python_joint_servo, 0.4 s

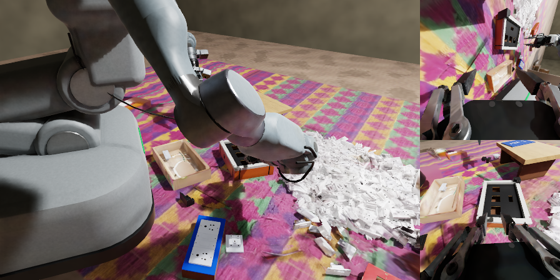R joints -35 54 -31 61 17 15 -52, 396 -61 96, -1 80 -60, 100 1 1, 31. L joints -20 -30 122 -69 -114 25 51, 337 333 170, 1 -71 -70, -1 -70 71, 85. Camera -5 -793 663, 28 81 -51, 95 -32 0
right.servo_j([-0.614, 0.947, -0.539, 1.067, 0.295, 0.263, -0.914])
right.gripper.move(0.031)
left.servo_j([-0.357, -0.519, 2.128, -1.196, -1.981, 0.445, 0.897])
left.gripper.move(0.085)

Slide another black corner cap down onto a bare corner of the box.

right.servo_j([-0.676, 0.851, -0.551, 1.190, 0.278, 0.270, -0.894])
right.gripper.move(0.036)
